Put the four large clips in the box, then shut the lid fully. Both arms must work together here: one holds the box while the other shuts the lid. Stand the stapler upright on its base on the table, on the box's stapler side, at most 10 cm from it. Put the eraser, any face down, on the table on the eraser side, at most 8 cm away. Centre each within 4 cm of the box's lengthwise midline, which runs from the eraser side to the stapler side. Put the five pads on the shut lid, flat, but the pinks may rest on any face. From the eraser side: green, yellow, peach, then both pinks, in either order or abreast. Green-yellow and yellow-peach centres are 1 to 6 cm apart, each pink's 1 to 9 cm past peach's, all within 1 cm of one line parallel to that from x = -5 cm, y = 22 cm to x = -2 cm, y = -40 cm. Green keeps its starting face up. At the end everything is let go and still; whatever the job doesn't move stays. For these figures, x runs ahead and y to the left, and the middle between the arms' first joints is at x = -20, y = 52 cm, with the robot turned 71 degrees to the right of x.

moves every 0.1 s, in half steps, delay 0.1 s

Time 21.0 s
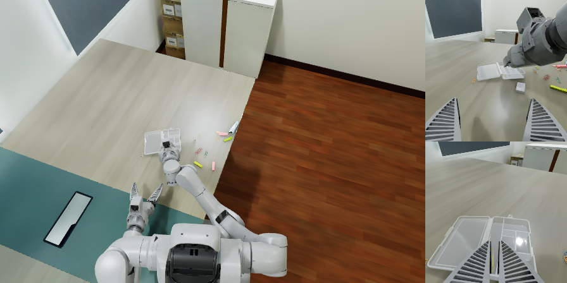C557 R445794436478556580596499527012e514771310 L428788375504536593600500496119e432740214

R604488438502506501500e531544424 L542510524498524499500
R611496431502506501500e535544413 L572506548498528499491e413574551
R610502428502506501500 L594508563497530501491e405598578
R613502431504508501500 L606506570495528502468
R613504431504508501500 L606506571494522504472
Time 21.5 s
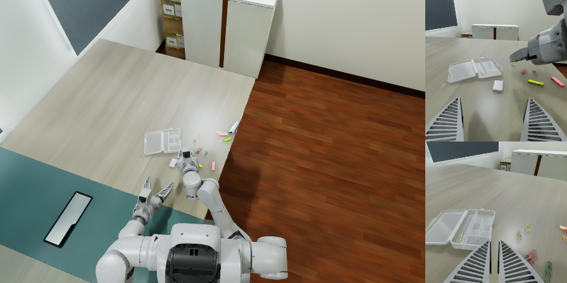C557 R472789421482552584598500521012e524780292 L448793385525541588596498473091e419755228

R612504429504508500500e545520402 L601504574495514507460
R612504429504508500500e545512395 L596506574495510507471
R609506425502508501500 L592508573495506507460
R610504428503510499500 L590510574495502509475
R609500430504510500500 L582510571495498507492
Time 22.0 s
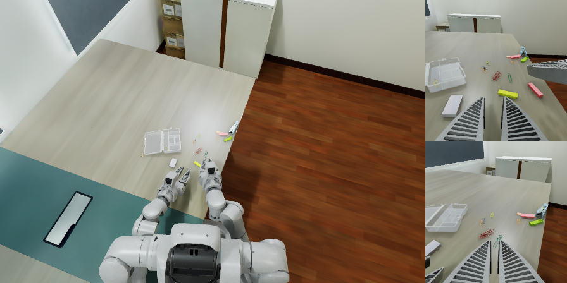C557 R501788405489547587599500512012e539783268 L476796402532548582593498464018e419778259

R609500430506508500500 L573508568497494507500
R606500428504508500500 L554508554500492506500
R604502428503506499500e588434368 L540510543500490504500
R604502428503506499500 L515510523500494504500
R601504423503506499500 L497506507
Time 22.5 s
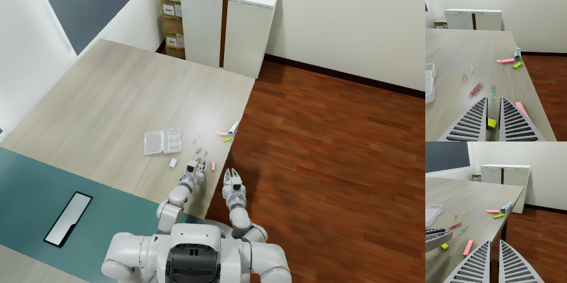C557 R531785389497541591600500504012e559771239 L492797413528550582595498469021e432785279

R594506424 L486506503e501500498
R590508425497502501500 L485508501e501500496
R573510435 L493510497
R561512446 L494508498
R533510468 L499504497
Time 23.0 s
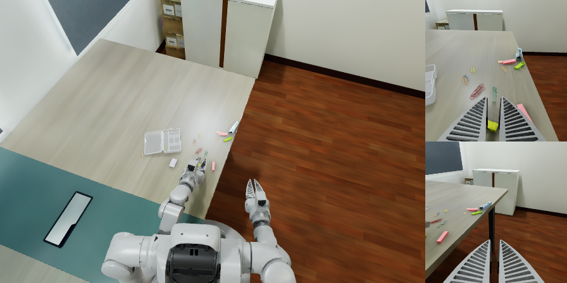C557 R553783375498540592600499502012e567746215 L490798414526550583595500470021e433785279

R509510486
R501504498
L496500500
hold
hold
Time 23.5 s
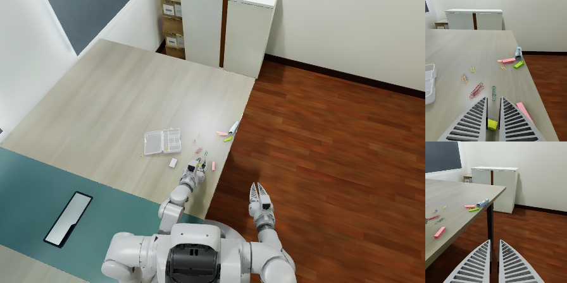C557 R554784373499541591600500502012e566741211 L490798413527550582595500469021e433785279

hold
hold
hold
L505506521
L511514540500498500500
L516516559
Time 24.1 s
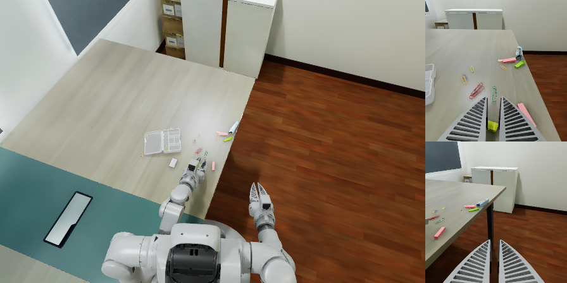C557 R554784373499541591600500502012e566741211 L491800417526550582595501470021e434785282

L520516567501496498500
L518518554
L516520538
L508518518
L504512506
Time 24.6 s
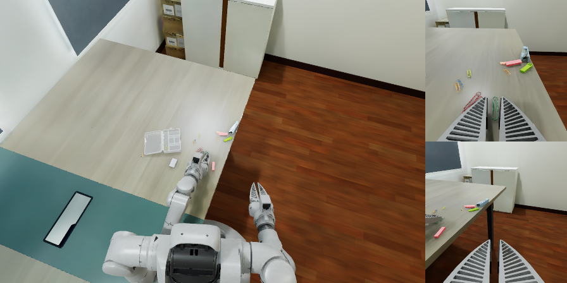C557 R554784373499541591600500502012e566741211 L494805428525550583596501471021e438786288

L501512503
L500514500
L501510498
L501506498
L500504500
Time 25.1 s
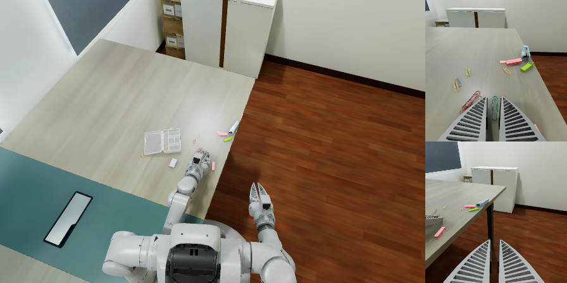C557 R554784373499541591600500502012e566741211 L494806428525549583596501471021e438786288

L500504500
L500504500
L500504500
L500504500
L500504500
L501504498
L501504498
L501504498
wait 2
L501504498
L501506498
L501506498497500501495
L499506497497500501495
L501506498498500499493
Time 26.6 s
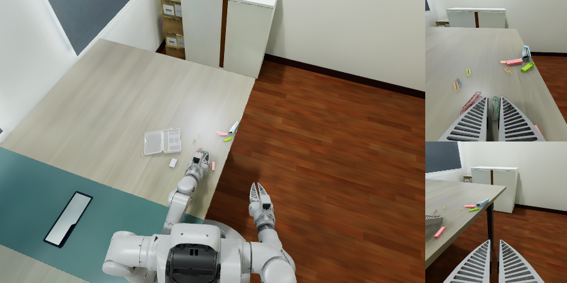C557 R554784373499541591600500502012e566741211 L494806428524550583596501472016e438786288

L501506496498500499494
L501506496498500499495
L504506495498500499495
L506504496498500499495
L506504496
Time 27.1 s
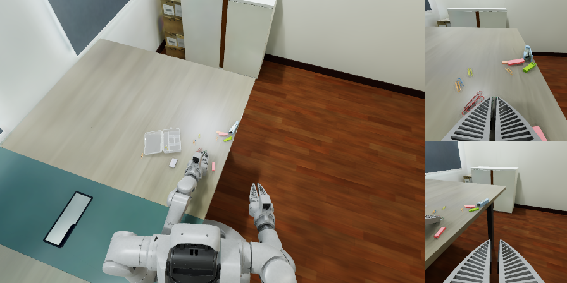C557 R554784373499541591600500502012e566741211 L493806429524550584596500472005e438786288

L506504496
L506504496
L504504495499502502507
L504504495
L504504495
L504504495
L504504495
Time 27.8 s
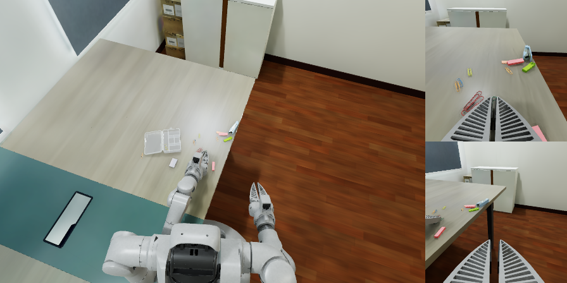C557 R554784373499541591600500502012e566741211 L494806428524550584596501472005e438785289

L504504495
L504504495
L504504495
L504504495
L504504495
L503504497
L504504495
L504504495
L503494497
L503484497
L474468512500496500500
L442452530502492501500
L408448547502482501500
L390452555503476499500
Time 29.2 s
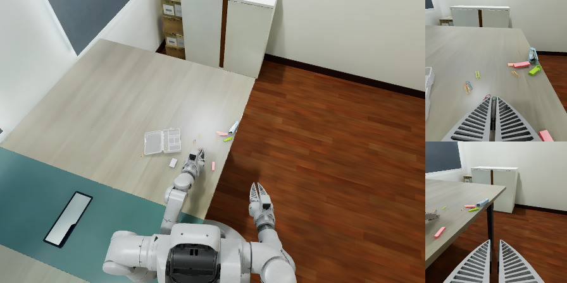C557 R554784373499541591600500502012e566741211 L484802432519552583597500477005e438785293

L385458557504470500500
L385462555504468501500
L388470554502470501500
L385472555502470501500
L393476552502476501500
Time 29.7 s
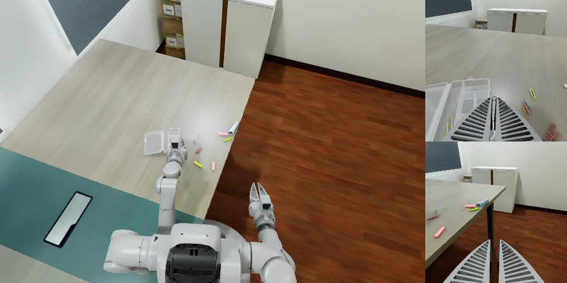C557 R554784373499541591600500502012e566741211 L454796445497551586600501504005e441784302

L403480547503482499500e484492543
L426490539504488500500e472496528
L446496529504494501500
L472504517
L490510509
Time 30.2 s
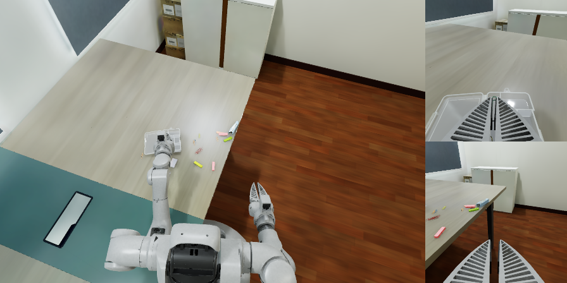C557 R554784373499541591600500502012e566741211 L438796453489551585599500513005e438783307

L499516504
L497520501
L497508501502500501514
L497498501502500501508e489500500
L497492503
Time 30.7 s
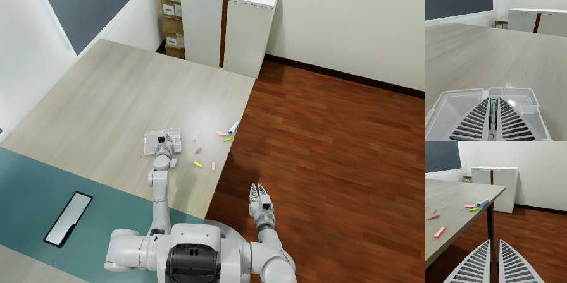C557 R554784373499541591600500502012e566741211 L438801453489551586599500512014e437784305

L495492502
L497492503
L499492504
L499492502
L499494502
L499496502
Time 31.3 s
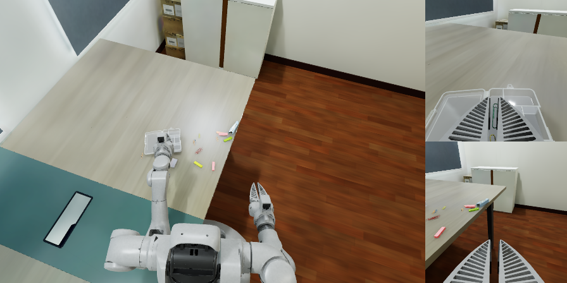C557 R554784373499541591600500502012e566741211 L437800453489550586599500513012e436784306

hold
hold
L502494501
L502490501
L525480479498514499505
L549472461496528500505
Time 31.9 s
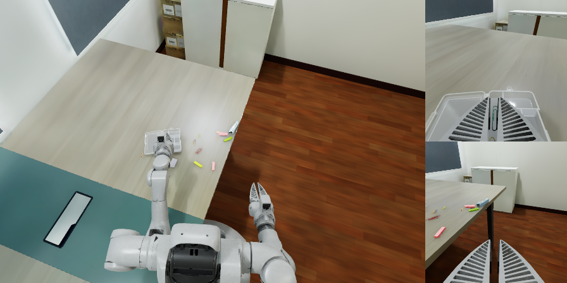C557 R554784373499541591600500502012e566741211 L440797452493550586600500509014e432783306

L558482447495542502500
L560492443495552502500
L546502445494554504507
L542504450494554504507
L542506451493554506511
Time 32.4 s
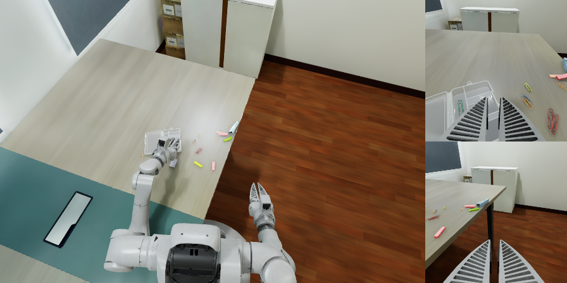C557 R554784373499541591600500502012e566741211 L458794438532553578593499463022e409779305

L542506451495554507508
L543506452497550507500
L545510453498548506500
L544518457499534504500
L532524467500518504500
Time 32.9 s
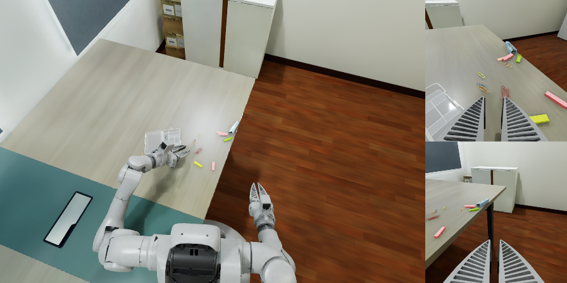C557 R554784373499541591600500502012e566741211 L471796426559557557569500428029e389768307

L521520478497508501500e486488497
L505508493e489490500
L495504502
hold
hold
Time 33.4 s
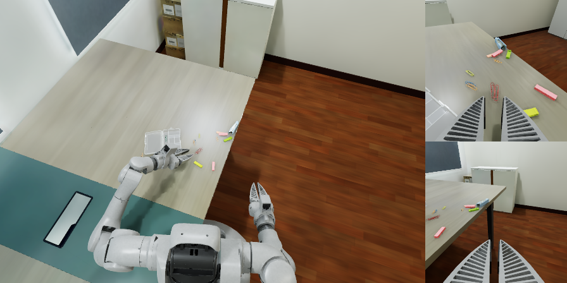C557 R554784373499541591600500502012e566741211 L474798423561558554566500425029e387766308

L514508514
L531516526
L540518541502498501500
L546518549
L537520539503496499500
L523520530
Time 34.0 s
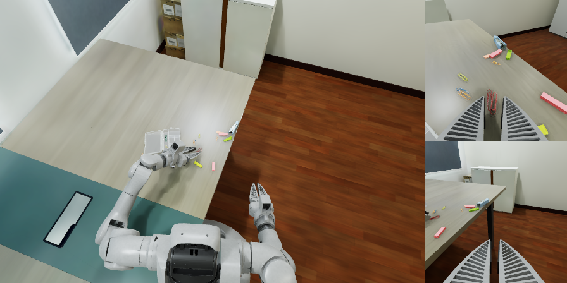C557 R554784373499541591600500502012e566741211 L484804431561558555567500426029e392768314

L510520514
L500514506
L497508503500498500495
L497506501499500502495
L498506499499500502493
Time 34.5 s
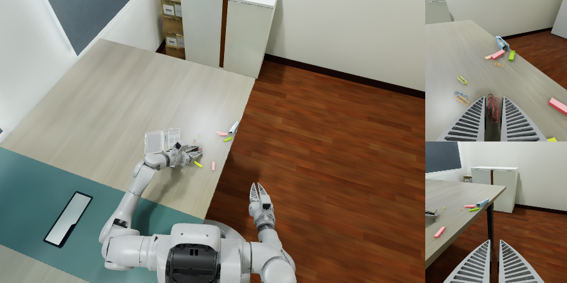C557 R554784373499541591600500502012e566741211 L486806433561557556567500426024e395769315

L498506499499500502493
L496506499499498502493
L496506500499498502493
L496506500500500500494
L496506500500500500495
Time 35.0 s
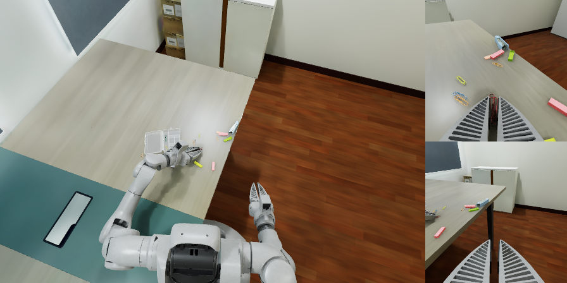C557 R554784373499541591600500502012e566741211 L486806433561557555567500426009e395769315

L494506500499498502495
L494506500499498502495
L494506500497498501495
L496504500497500501507
L496502500
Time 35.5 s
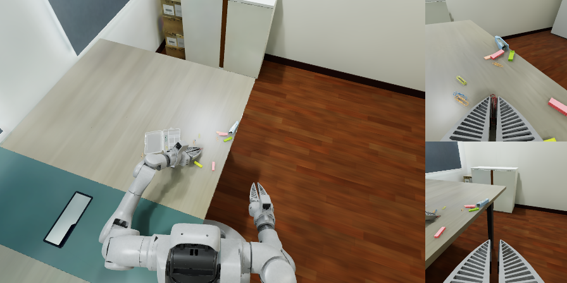C557 R554784373499541591600500502012e566741211 L486806433561557555567500426009e395769315

L496500500
hold
hold
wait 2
L501490498
L501480498
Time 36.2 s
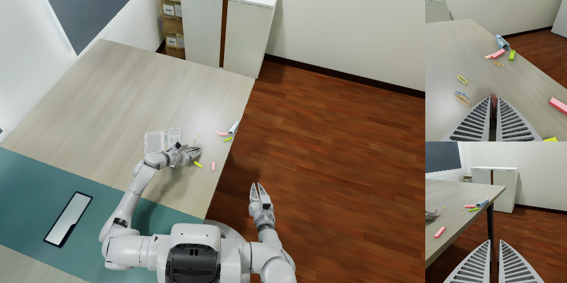C557 R554784373499541591600500502012e566741211 L485806433560558555567500426009e395769315

L471462508503486499500
L444446518506472496500
L435458514504460495500
L429470514504450495500
L431476513505444493500
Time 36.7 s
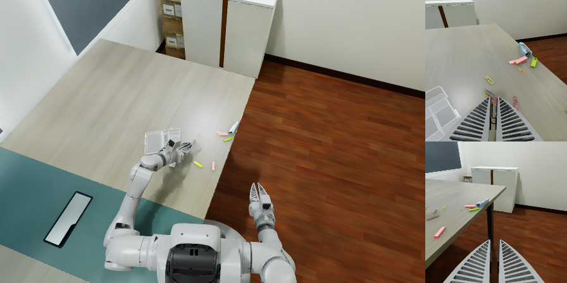C557 R554784373499541591600500502012e566741211 L469797437541556572586502449009e403775310

L438480513505444493500
L438482513505446493500
L438482513507446494500
L432486515506450496500
L431486519506454496500
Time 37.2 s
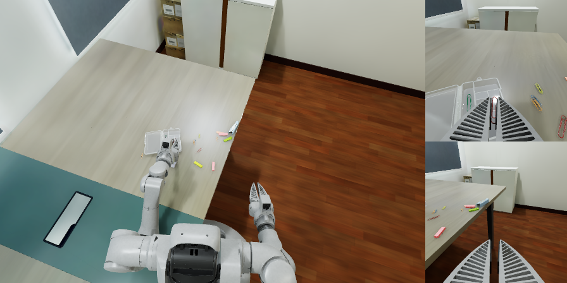C557 R554784373499541591600500502012e566741211 L449794441502552586600502497009e426784302

L442498517504470495500
L460506515504484495500
L471514508503492499500
L492520504e488502487
L497522503e484502486
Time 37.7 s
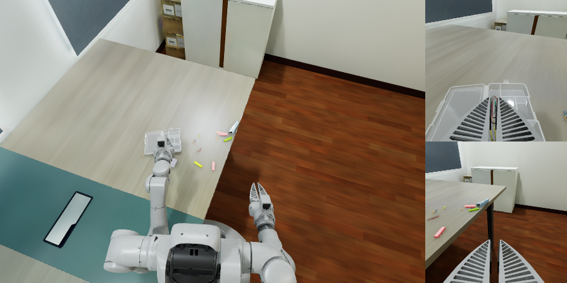C557 R554784373499541591600500502012e566741211 L440797444489550586599501512009e435785300

L495522502
L497512501501500498514
hold
L501496503503500499496
L501496503503500499493
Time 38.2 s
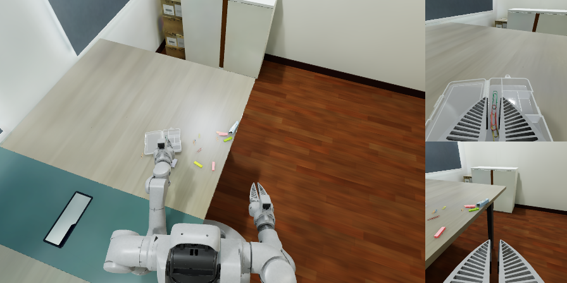C557 R554784373499541591600500502012e566741211 L439800444489551586599501512014e433785298

L501496503
hold
hold
hold
hold
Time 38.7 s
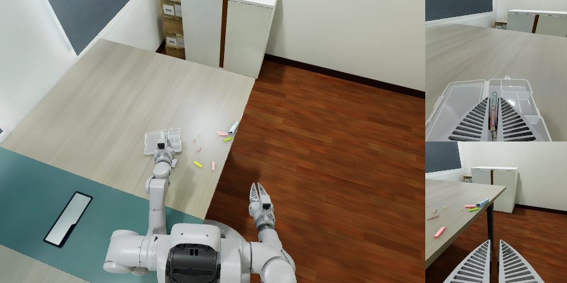C557 R554784373499541591600500502012e566741211 L439799444489550586599500512013e432785298

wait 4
L500496500
L500492500
L530478481497516501500
L560466465496532500500
L571472458495548502500
L572484456495558502500
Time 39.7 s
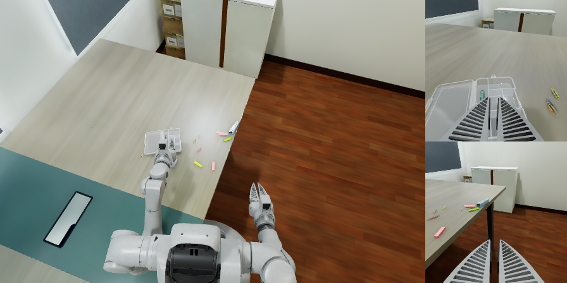C557 R554784373499541591600500502012e566741211 L451795438509552585599499490013e422783299

L558494458496560505509
L555502456495560509509
L557506457495558509505
L558508460497554507500
L548516469500538506500
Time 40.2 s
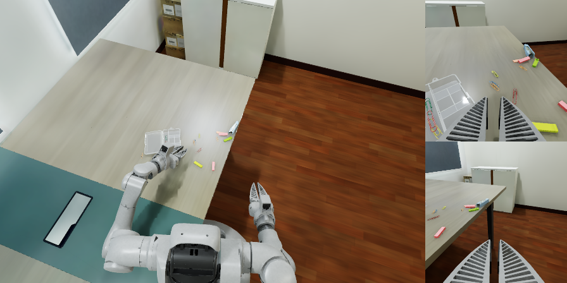C557 R554784373499541591600500502012e566741211 L470795426550556566580499440021e395773302

L545526472500526506500e457462512
L528518483499512502500e476478508
L500504500
hold
hold
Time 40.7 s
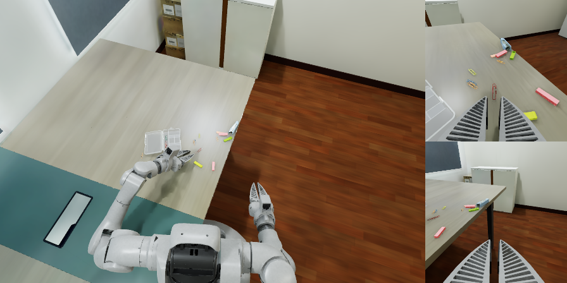C557 R554784373499541591600500502012e566741211 L475798422556557560573500431021e387767305

hold
L513510516
L527518529
L536518546
L541516556502498501500
L532518546
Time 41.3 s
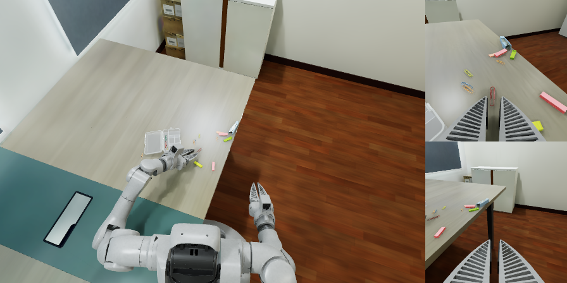C557 R554784373499541591600500502012e566741211 L483804429556558559573500431021e391768310

L522518534
L508518518
L504514508
L499508502499498502495
L500508500499498502495e495496502
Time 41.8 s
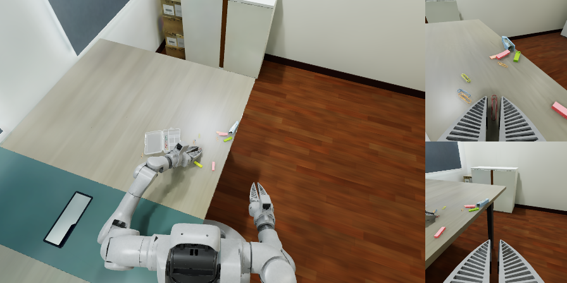C557 R554784373499541591600500502012e566741211 L485806434556557560573500432019e394768315

L501508498499500502493e493494502
L501508496499502502494
L500508496497500501495
L499508497497500501495
L496506499499500502495
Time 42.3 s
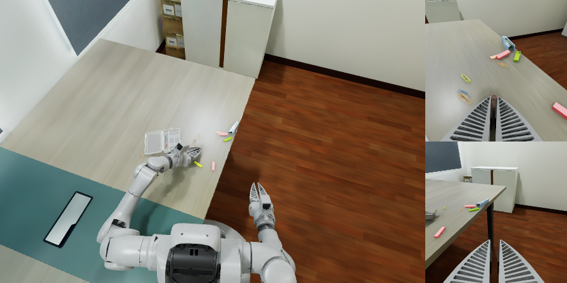C557 R554784373499541591600500502012e566741211 L486807433556557560573500432005e393768315

L499506497
L499506497
L499506497
L499504497500500500507
L499500497
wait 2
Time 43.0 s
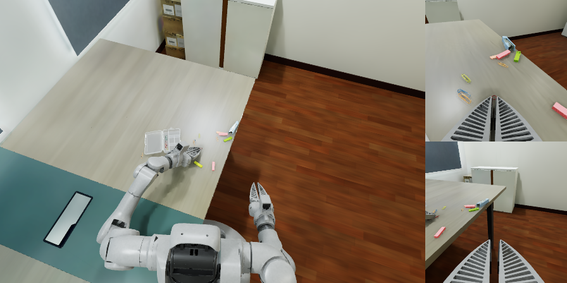C557 R554784373499541591600500502012e566741211 L485807433556557560573500432005e393768315

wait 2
L498492499
L498482499
L472464511500488500500
L448448525503478499500
L436454529504464495500
L427466528507452494500
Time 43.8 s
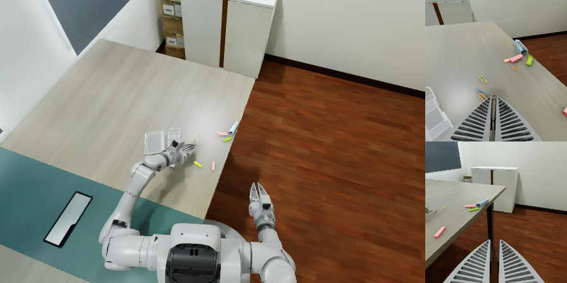C557 R554784373499541591600500502012e566741211 L474799438544557569584501445005e398771313

L429476525506448496500
L433478524504448495500e588544477
L432478528507448494500e589534484
L429480529507448494500
L429484531506454496500
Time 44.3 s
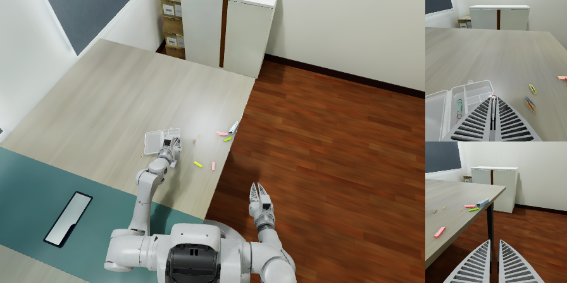C557 R554784373499541591600500502012e566741211 L451795445506553585600502491005e416781307

L433488531506460496500
L443494528505474498500
L457502523503488497500
L471510515503494499500
L490514509
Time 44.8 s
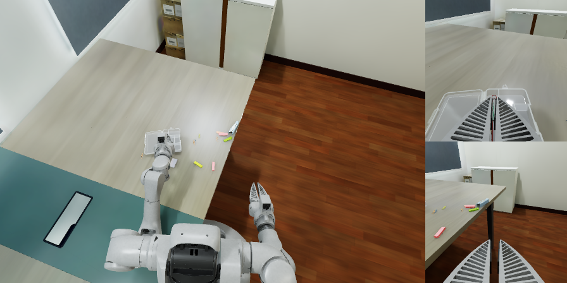C557 R554784373499541591600500502012e566741211 L439796450490551585599500511005e426783307

L499520504
L499520502
L499510502502500501514
L499500504502500501508
L500496504
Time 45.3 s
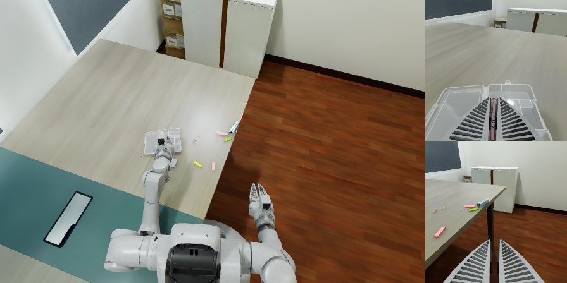C557 R554784373499541591600500502012e566741211 L438800450490551585599500511014e425783305

L500494504
L500494504
L500494504
L501496503
L501496503
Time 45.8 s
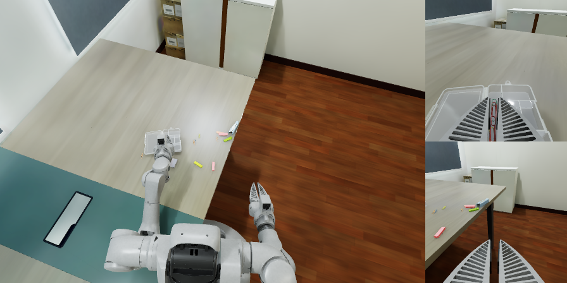C557 R554784373499541591600500502012e566743213 L438800450490550586599500511012e425783305

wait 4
R473504515 L500496500
R444508530500498500500 L500492500
R410506552503488499500 L480478484499492485500
R390506566505482498500 L459464468499486470500
R387506575506478496522 L455470460500482455513
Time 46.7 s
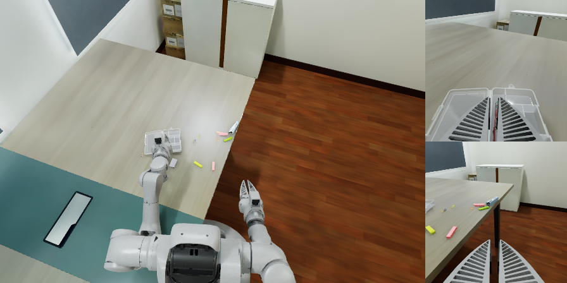C557 R536788381492542590600502508012e568756224 L433795447490551585598491517012e429784303

R388504578506476496522 L462480460502480448513
R388502578507476498534 L467486462506478445519e564502471
R387504575506474500525 L471488464506478443513e563498474
R385506574504474500537 L458490463510478444518
R385508574504474500527 L464486465514478445513
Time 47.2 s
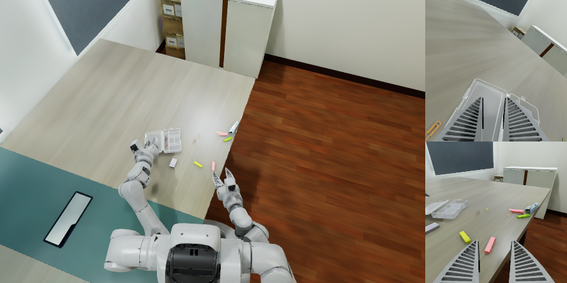C557 R506793397472540587595501530068e568776253 L420792438498549587577445533042e442785296

R384506576504474500534 L463486463517480449513
R385506574504474500523 L445496458516478452507
R385504574504476501523 L447508459511482466500
R388504578504478501514 L449514460506488479500e477502440
R390500577504482500507 L473508475504496489500e467502456
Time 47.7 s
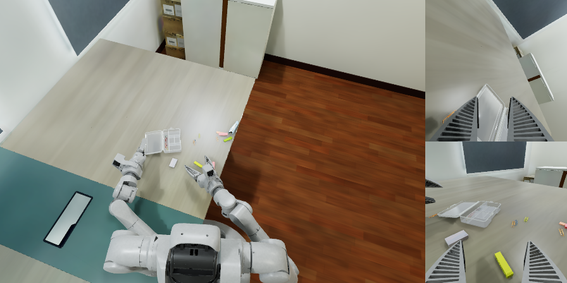C557 R474798414452539579586501552111e560784280 L410788429500537593546418533053e445785284

R396500572504486500500e437502590 L485512488
R414496560504492501500e438500564 L499504497
R430496544 Le467502479
R461494524 Le467502479
R488492510 L494508493
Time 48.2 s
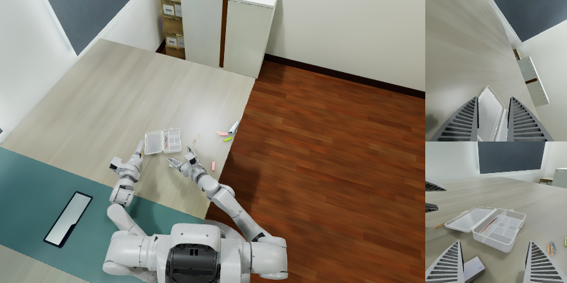C557 R455799426447538576582501557112e549785295 L408789428500537593545417533053e440785279

R499494504
R499498502
hold
hold
hold
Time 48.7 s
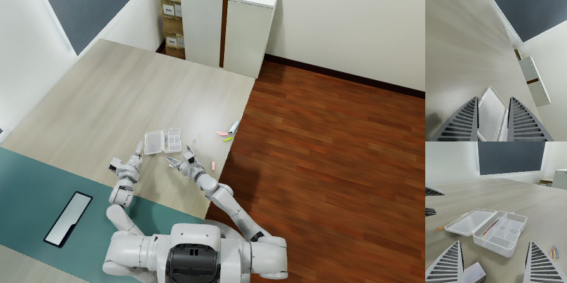C557 R455799426447537576582500557112e548784296 L408790428500537593545417533053e438785277

hold
hold
hold
R490514515500504500500 L502520501
R482526532 L502540501
R477526534500506500500 L497552497e466496464
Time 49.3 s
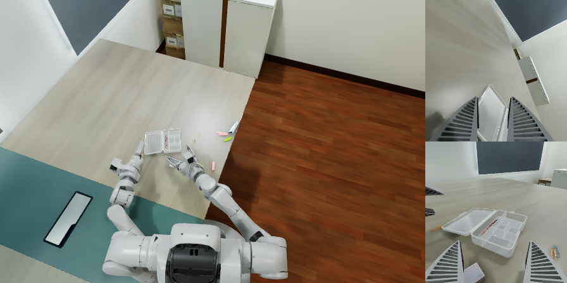C557 R453802429449538577583500555112e546784297 L409793428501537593545417532053e437785275

R479524533 L497550497e455494460
R480514525 L491534495
R487504523 L493514495
R487498519 Le464496487
R485500518 Le457494484
